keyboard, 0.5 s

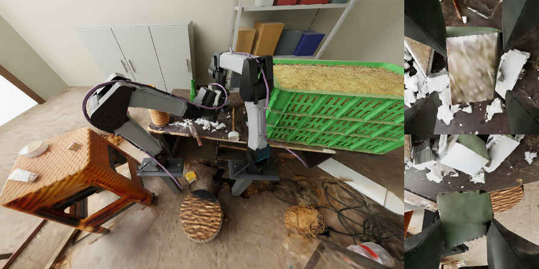R 73 415 556, 0 100 -9, 89 -4 -46, 40. L 46 441 515, 42 54 73, 86 3 -51, 59. Camera 547, -2 76 65, 100 3 0

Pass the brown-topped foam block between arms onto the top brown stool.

R> x4 L> r1
